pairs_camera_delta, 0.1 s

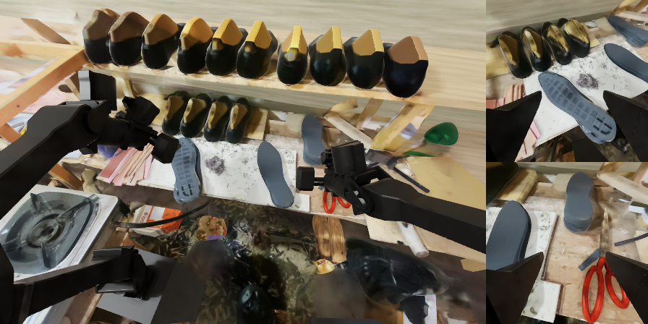R 235 39 613, 0 -12 99, 100 4 1, 86. L -209 -60 556, 37 0 93, 84 43 -34, 86. Camera 591, -1 -60 -80

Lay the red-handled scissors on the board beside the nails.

R: position x=+51 y=-6 z=+9 rotation rx=-7.8 ry=+1.8 rz=+5.5 grip=+1 | L: position x=+0 y=+0 z=+0 grip=-1
